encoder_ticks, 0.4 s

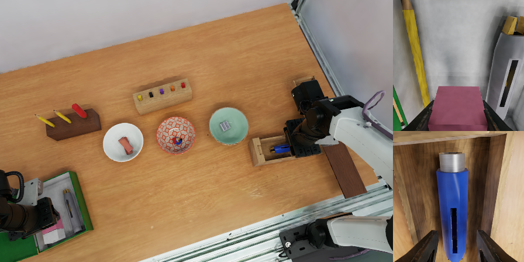R joints -4 91 55 -56 0 93, 248 -325 44, -4 0 -100, -99 13 4, 36. L joints 15 93 58 -58 0 7, 250 373 51, -5 -1 -100, 14 -99 0, 35. Camera 153 -3 759, 29 -9 -95, -29 -96 0
2000,3080,2669,1415,2051,3102,36,2221,3107,2709,1391,2046,2126,35

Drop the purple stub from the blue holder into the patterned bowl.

2001,3097,2639,1475,2050,3097,36,2226,3137,2680,1459,2045,2131,24
